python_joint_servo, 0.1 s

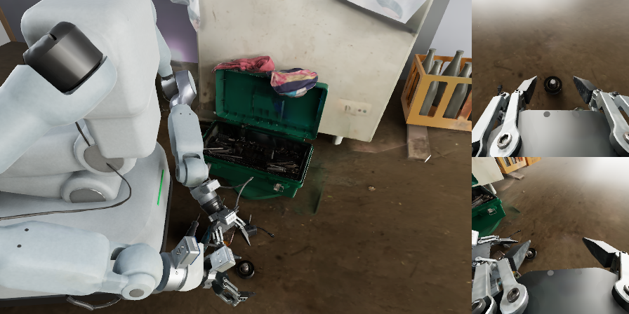R joints -120 54 43 113 29 -4 -10, 293 -335 223, 78 20 -60, 25 -97 1, 101. L joints 45 -71 58 -85 -36 12 -26, 288 -189 100, 48 -62 -62, -79 -62 0, 71. Camera 232 -705 953, 6 75 -66, 100 -8 0
right.servo_j([-2.089, 0.946, 0.750, 1.969, 0.509, -0.065, -0.168])
right.gripper.move(0.101)
left.servo_j([0.788, -1.235, 1.008, -1.478, -0.635, 0.203, -0.462])
left.gripper.move(0.071)

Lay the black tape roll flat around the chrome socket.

left.servo_j([0.787, -1.232, 1.007, -1.478, -0.636, 0.202, -0.461])
left.gripper.move(0.072)
